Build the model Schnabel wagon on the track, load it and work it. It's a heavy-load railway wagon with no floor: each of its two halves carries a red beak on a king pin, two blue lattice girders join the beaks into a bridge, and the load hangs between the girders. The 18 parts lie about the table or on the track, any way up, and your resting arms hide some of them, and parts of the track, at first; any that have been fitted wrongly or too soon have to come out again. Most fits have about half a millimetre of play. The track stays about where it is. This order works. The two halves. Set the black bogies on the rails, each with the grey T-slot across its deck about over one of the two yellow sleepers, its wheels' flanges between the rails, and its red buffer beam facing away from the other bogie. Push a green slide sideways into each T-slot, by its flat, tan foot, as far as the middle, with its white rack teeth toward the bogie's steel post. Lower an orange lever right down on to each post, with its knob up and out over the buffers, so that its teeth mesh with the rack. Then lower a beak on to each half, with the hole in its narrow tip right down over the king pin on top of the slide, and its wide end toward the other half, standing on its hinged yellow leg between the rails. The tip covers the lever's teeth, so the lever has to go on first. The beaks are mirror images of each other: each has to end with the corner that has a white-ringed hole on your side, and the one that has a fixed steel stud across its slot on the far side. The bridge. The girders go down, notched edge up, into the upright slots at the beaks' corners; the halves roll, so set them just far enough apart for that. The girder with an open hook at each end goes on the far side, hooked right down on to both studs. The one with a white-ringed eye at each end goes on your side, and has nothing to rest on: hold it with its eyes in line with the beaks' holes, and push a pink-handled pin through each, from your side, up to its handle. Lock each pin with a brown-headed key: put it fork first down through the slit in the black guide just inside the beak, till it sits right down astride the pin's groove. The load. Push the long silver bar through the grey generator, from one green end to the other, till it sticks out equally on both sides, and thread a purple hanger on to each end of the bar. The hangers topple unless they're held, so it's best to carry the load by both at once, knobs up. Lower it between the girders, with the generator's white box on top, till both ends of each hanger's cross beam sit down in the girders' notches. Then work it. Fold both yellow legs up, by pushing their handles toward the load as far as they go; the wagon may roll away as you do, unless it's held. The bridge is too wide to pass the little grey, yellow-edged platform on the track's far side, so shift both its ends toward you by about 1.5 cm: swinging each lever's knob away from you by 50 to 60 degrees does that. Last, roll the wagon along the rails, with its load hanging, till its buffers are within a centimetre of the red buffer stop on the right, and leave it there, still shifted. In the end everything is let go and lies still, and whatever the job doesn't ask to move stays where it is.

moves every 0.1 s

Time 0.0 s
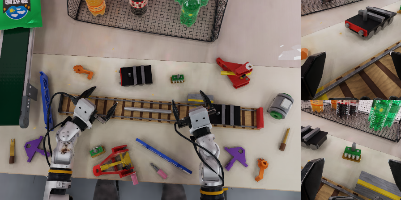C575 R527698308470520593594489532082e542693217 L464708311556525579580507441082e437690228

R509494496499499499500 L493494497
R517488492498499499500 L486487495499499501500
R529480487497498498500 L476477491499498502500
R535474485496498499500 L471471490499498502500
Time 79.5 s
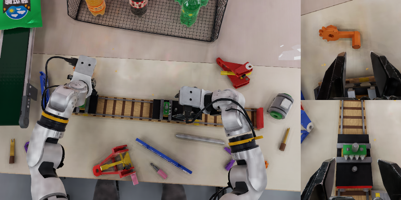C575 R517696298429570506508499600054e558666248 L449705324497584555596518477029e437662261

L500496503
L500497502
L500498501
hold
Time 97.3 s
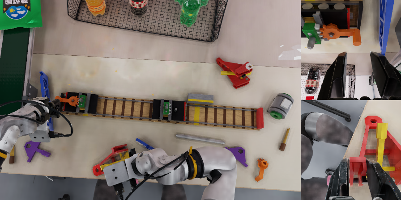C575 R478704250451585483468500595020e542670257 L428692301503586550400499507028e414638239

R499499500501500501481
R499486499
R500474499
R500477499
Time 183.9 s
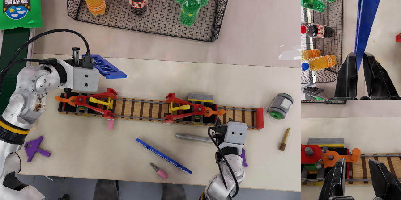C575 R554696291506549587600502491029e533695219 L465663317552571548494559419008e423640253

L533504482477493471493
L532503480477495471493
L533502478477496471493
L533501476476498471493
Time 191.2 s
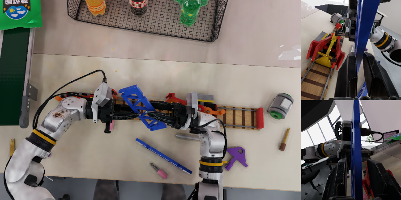C575 R497672292406471518506539592018e539689236 L493678289600508497501458409008e425665251

R499500500500500501476
R499500500501500500489
R499501500500501500493
R499501500500501500493
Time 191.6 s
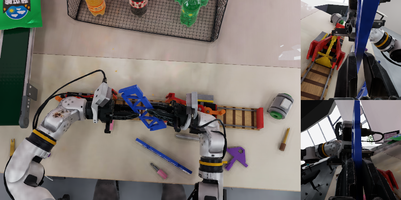C575 R496672292406471518505539592008e539689236 L493678289600508497501458409008e425665251

R499500500500500500493
hold
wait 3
L500499500500500500514
L500499500500500500514
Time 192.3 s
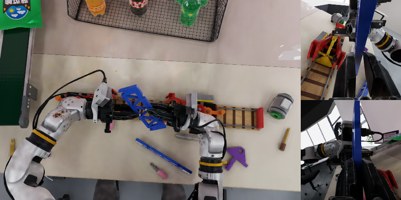C575 R496672292406471519506539592008e539689236 L493678290600509498501458409015e425665251

L500499500500500499511
hold
hold
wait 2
L488499500
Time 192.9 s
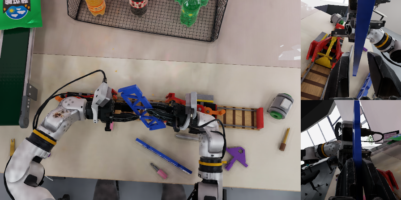C575 R496672292406471518506539592008e539689236 L493678289600508497501458409021e425665251

L480499500
L476498501
L485498501
L487499501
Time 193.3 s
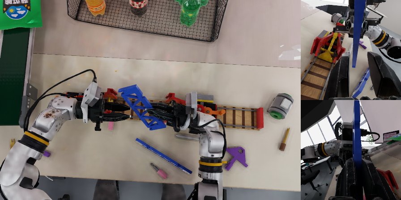C575 R496672292406471518506539592008e539689236 L487677290600508497501458409021e423663249

L488499500
L486499501
L488500501
L490500501
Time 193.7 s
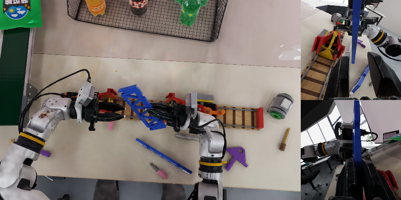C575 R496672292406471518506539592008e539689236 L483677289600507497500458409021e422663248

L490500501
L490500501
L490500501
L493501501
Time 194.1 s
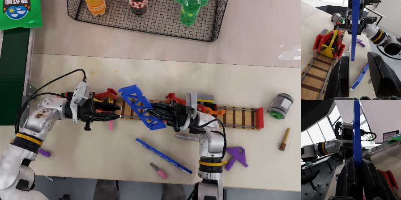C575 R496672292406471518506539592008e539689236 L480676289600507497500458409021e421662248

L496501501
L498501501
L498501501
L498501501
L498501501
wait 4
L491499502502496502500
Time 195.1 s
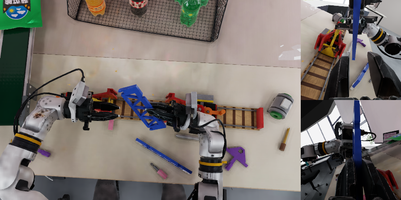C575 R496672292406471518506539592008e539689236 L479677290600508498502458409021e420661247

L482497504504491503500
L471494506507485506500
L466490507509482506500
L456488507511478511500
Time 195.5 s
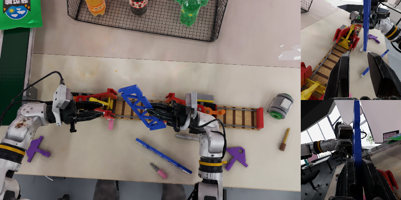C575 R496672292406471518506539592008e539689236 L466677292597518518524465409021e414656239

L451487507511477513500
L454486505510479514500
L460485505510481512500
L466486504508484511500
